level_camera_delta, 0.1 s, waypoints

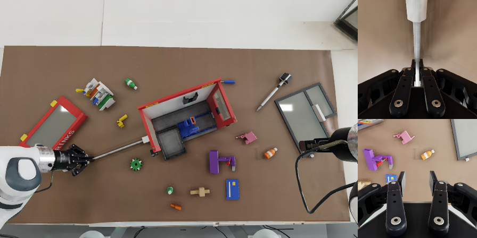R 380 550 7, 0 100 0, 100 0 6, 40. L -362 868 -51, 53 84 -4, -33 25 91, 8. Camera 890, 2 99 14, 100 -2 0

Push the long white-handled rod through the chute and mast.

R500500500500500500499 L507499505500500498492
